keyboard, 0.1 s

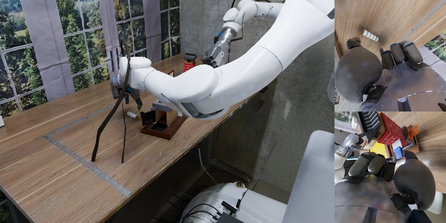R 163 417 1117, -66 69 28, 38 -2 93, 19, tips -67 -145 228, -65 -175 228, -38 -144 129, -10 -143 128, 2 -156 117. L -149 490 958, 1 100 -1, -72 1 69, 66, tips -73 125 224, -73 205 225, -30 148 125, -9 148 127, 6 160 114. Camera 550, 0 48 88, 100 0 0

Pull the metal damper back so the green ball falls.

R> x2 L> z3
